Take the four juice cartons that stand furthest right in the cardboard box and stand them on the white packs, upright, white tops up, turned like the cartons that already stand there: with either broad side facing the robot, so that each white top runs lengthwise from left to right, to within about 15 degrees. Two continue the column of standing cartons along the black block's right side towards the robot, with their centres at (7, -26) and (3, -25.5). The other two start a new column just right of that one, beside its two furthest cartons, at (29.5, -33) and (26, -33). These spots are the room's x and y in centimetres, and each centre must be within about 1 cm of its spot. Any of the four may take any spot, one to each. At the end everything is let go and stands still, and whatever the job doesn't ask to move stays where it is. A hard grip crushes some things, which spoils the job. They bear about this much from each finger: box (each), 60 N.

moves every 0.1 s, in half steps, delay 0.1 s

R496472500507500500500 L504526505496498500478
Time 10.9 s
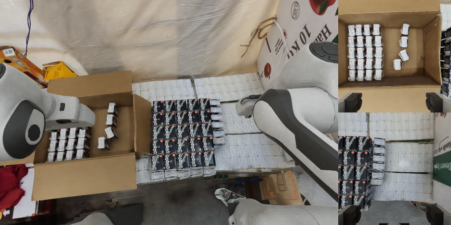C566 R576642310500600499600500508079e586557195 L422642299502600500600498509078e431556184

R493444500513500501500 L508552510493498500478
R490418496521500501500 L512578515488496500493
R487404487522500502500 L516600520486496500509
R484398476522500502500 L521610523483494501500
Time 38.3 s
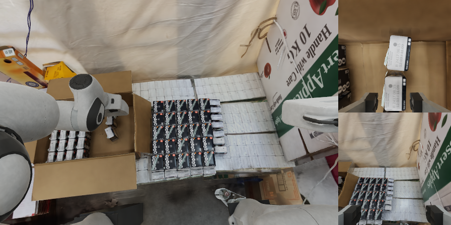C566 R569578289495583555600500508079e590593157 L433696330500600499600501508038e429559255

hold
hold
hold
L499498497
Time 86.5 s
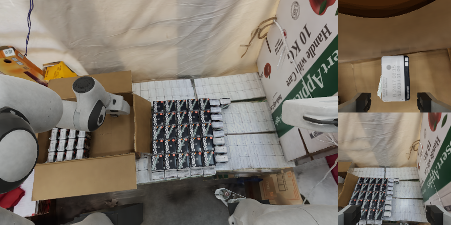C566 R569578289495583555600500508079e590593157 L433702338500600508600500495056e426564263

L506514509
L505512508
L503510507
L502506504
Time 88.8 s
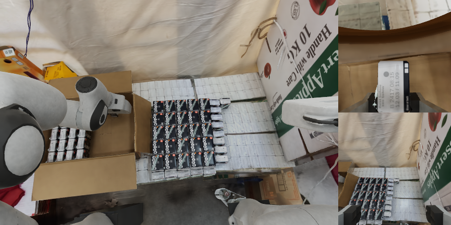C566 R569578289495583555600500508079e590593157 L433704339500600508600500497034e427565265

L499498497500500500495
L499498497500500500494
L499498497500500500495
L499498497500500500495
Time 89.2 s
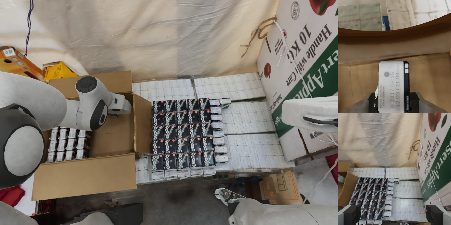C566 R569578289495583555600500508079e590593157 L433704339500600508600500497032e427565265

L500490496500500500507
L500480493
L501472491
L503466488
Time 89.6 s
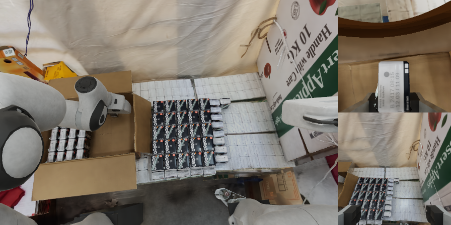C566 R569578289495583555600500508079e590593157 L433702339500600509600501497032e427564263

L506462487
L509460486
L510454485498496499500
L511446486499494497500
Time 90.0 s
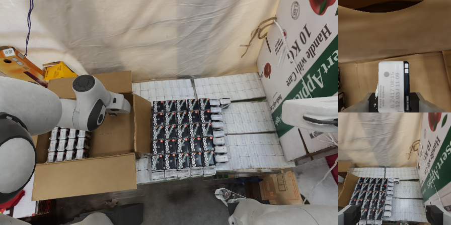C566 R569578289495583555600500508079e590593157 L434697337499600509600501497032e427561258

L515432484499490497500
L518418483498486496500
L522408483499484494500
L527402484499482494500
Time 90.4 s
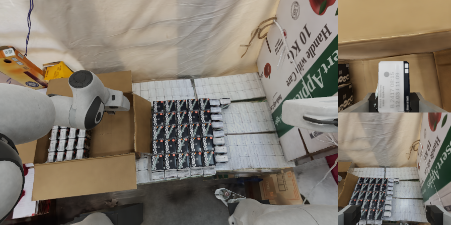C566 R569578289495583555600500508079e590593157 L435687336498600509600502501032e428556249

L535402486502478494500
L542406486502474494500
L558416487500470493500
L573426489500468493500
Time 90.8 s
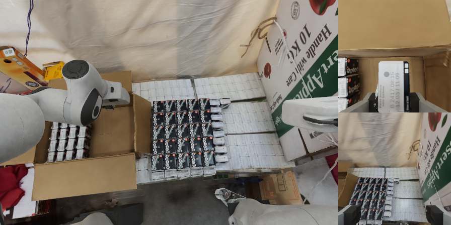C566 R569578289495583555600500508079e590593157 L438672335497599511599502512032e430552237

L590442493501466491500
L600456495501464491500
L607470499499464490500
L609478503499464490500
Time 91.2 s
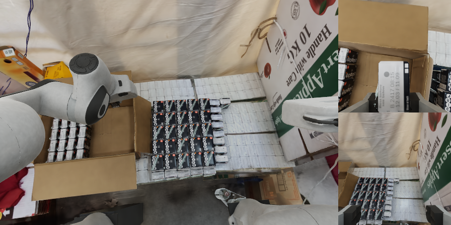C566 R569578289495583555600500508079e590593157 L450665333496599513596500529032e433551231

L609486507499464490500
L610490510498466492500
L610496510498468492500
L610502513497468493500
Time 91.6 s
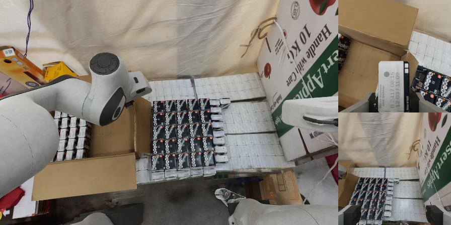C566 R569578289495583555600500508079e590593157 L464662332497599514589496546032e435551230

L610510517497470493500
L610516520497470493500
L614520522497470493500
L615522523499472494500
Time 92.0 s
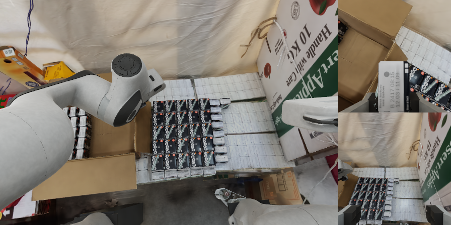C566 R569578289495583555600500508079e590593157 L477661331496599516580493560032e437551231

L618522523499472494500
L618522523499472494500
L619522521497472493500
L617522521497474493500
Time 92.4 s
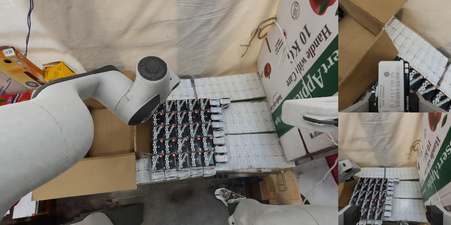C566 R569578289495583555600500508079e590593157 L492662332496598518570490571032e439553237

L617524521499474494500
L618524520499474494500
L620526519499474494500
L620526519499474494500
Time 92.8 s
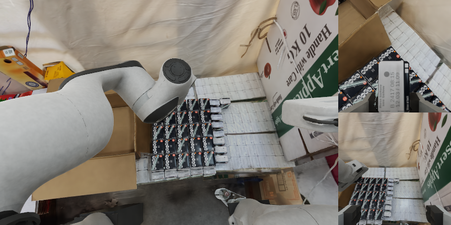C566 R569578289495583555600500508079e590593157 L506663332495598520559487579032e443555243

L620526519500474496500
L619526521500474496500
L618528520500474496500
L617530521500474496500
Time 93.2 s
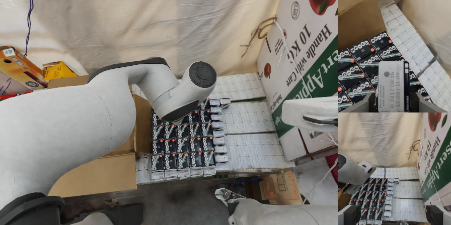C566 R569578289495583555600500508079e590593157 L521663332495597523548483586032e448558248

L617532521502474497500
L617532521502474497500
L618534520502474497500
L618534520502474497500
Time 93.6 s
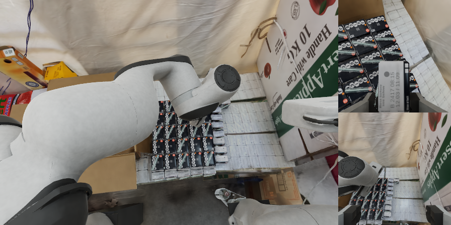C566 R569578289495583555600500508079e590593157 L535664332494597525535479591032e454563253

L618536520504474498500
L618536520505474496500
L619538518505476496500
L619540518505476496500
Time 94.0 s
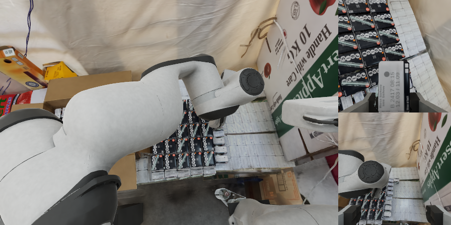C566 R569578289495583555600500508079e590593157 L549666333494596528523474594032e462569257

L617544517504476498500
L617546517504474498500
L617552517505474496500
L617556517507476497500
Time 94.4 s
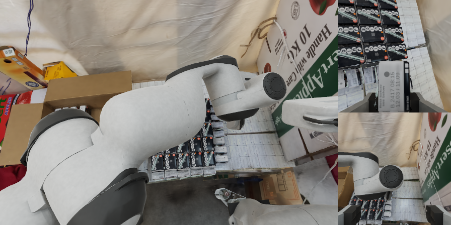C566 R569578289495583555600500508079e590593157 L563668333492595530510471595032e471577260

L608568516507478497500
L599580515506480499500
L578598516506486499500
L558612517503490499500
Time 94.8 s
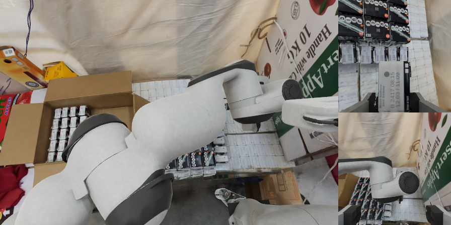C566 R569578289495583555600500508079e590593157 L575675334491594533499467594032e480586262

L537592516502494501500
L527586517
L521576516
L519572514
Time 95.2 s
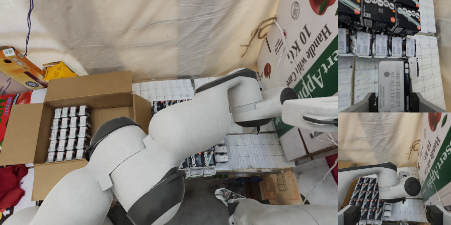C566 R569578289495583555600500508079e590593157 L576686336489594533497467594032e485594264

L521560508
L520558506
L518554505
L518552505
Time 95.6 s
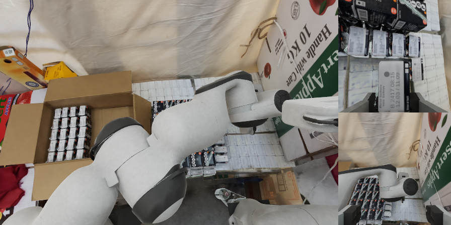C566 R569578289495583555600500508079e590593157 L576691337489594533497467594032e485597265

L518550505501500498500
L518548505
L518548505
L517548503
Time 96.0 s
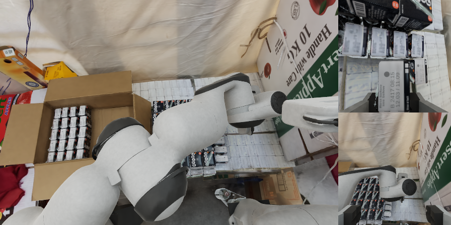C566 R569578289495583555600500508079e590593157 L575694338489594532496467594032e486599265

L518546502
L519540503
L521536501
L521532501
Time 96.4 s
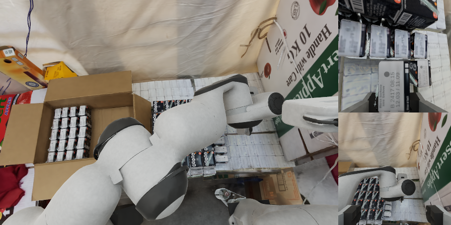C566 R569578289495583555600500508079e590593157 L574696338489594532496467594032e486600266

L522530499
L522528499
L522528499
L519526500
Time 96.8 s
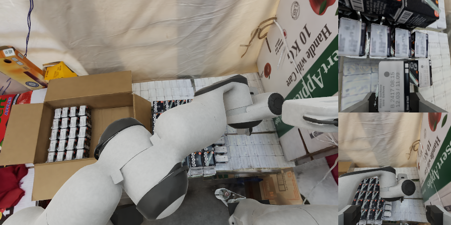C566 R569578289495583555600500508079e590593157 L575697338490594532497467594032e487601266

L515520502
L510510504
L504500505
L500492504
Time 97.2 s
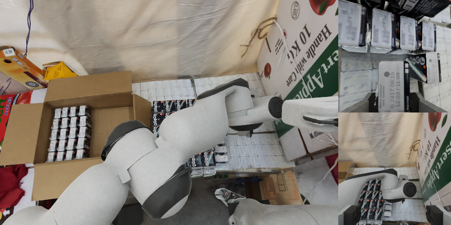C566 R569578289495583555600500508079e590593157 L578701338490594533497466594032e488605266

L496490502
L494494498
L493496496
L493498496
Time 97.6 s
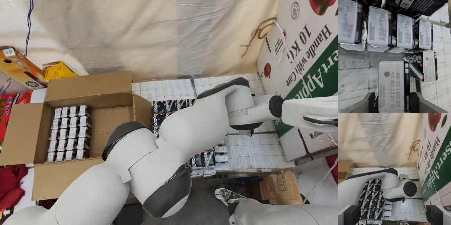C566 R569578289495583555600500508079e590593157 L578701339491594534496466594032e488605266

L493498496
L494498494
L493498496
L494498494
L486502500
L480506506
L476508511
L478510512
L484510511
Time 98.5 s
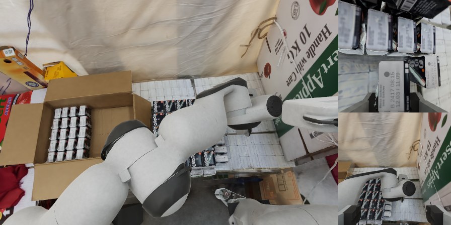C566 R569578289495583555600500508079e590593157 L575702340489594533496467594032e488605266

L489510507
L494512506
L498516503
L501514503
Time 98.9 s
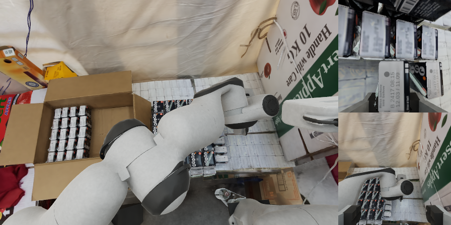C566 R569578289495583555600500508079e590593157 L573704340489594533496467594032e487605267

L502512504
L502508504
L504506505
L504506505
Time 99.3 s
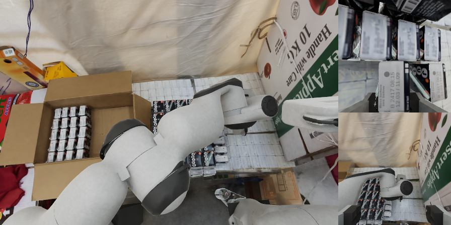C566 R569578289495583555600500508079e590593157 L573704340489594532496467594032e487605267

L504506505
L504506505
L502506504
L502504504
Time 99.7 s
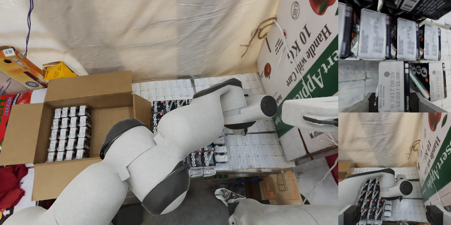C566 R569578289495583555600500508079e590593157 L573705340490594533496467594032e487605267

L503504502
L502504501
L502504501
L502504501
L502504501
L502504501
L502504501
L502504501
L502504501
L502504501500498500514
L502504501500498500508
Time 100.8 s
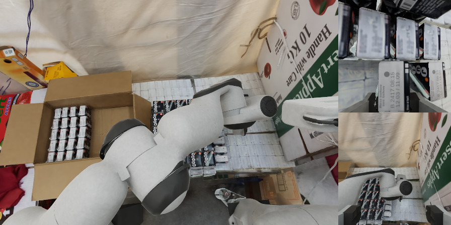C566 R569578289495583555600500508079e590593157 L573705341490594533497467594036e487605267

hold
L503498502
L503494502
L502490501
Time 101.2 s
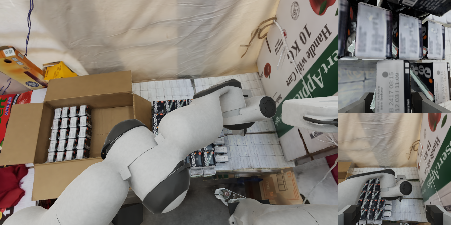C566 R569578289495583555600500508079e590593157 L574706341490594533497467594038e488606267

L500492500
L498494499
L496480491
L496466483
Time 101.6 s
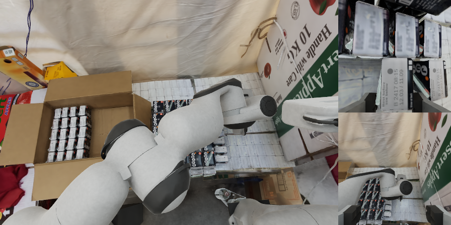C566 R569578289495583555600500508079e590593157 L574705341491594533496466594038e488606267

L493440474496500500500
L489418465491500499500
L482404453487500499500
L473398445479500499500
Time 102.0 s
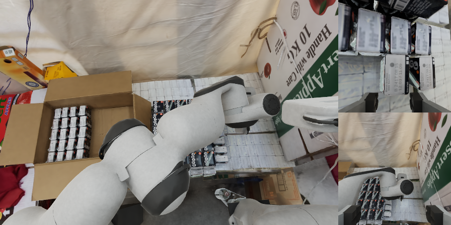C566 R569578289495583555600500508079e590593157 L576698341492594534496466594038e486602266

L464400442473500497500
L456404442471500498500
L454408442469500497500
L455410441467500496500
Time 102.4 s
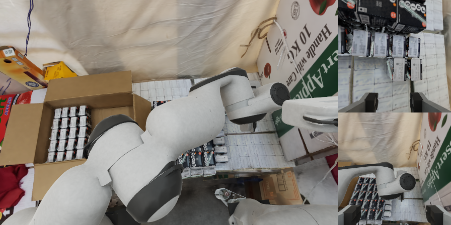C566 R569578289495583555600500508079e590593157 L574684336494597525494475597038e482592265

L456412439467502493500
L457412437467502493500
L454414438464502494500
L452414437464502494500
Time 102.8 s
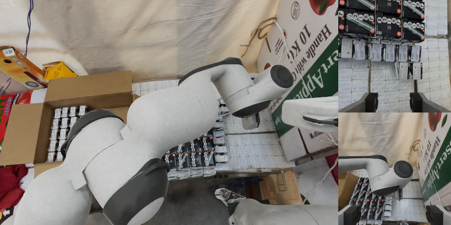C566 R569578289495583555600500508079e590593157 L571671331498599511493488599038e475584264

L462438448473504495500
L470464457482504498500
L477486462488502500500
L483500463488502500500
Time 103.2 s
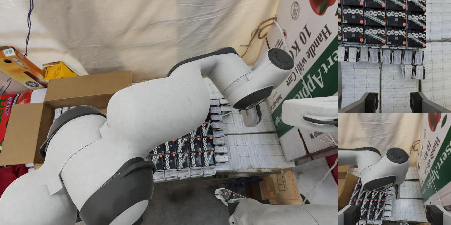C566 R569578289495583555600500508079e590593157 L568663329500600504493496600038e471579263

L485502464488502500500
L486498470491502499500
L484494476493502500500
L486490484
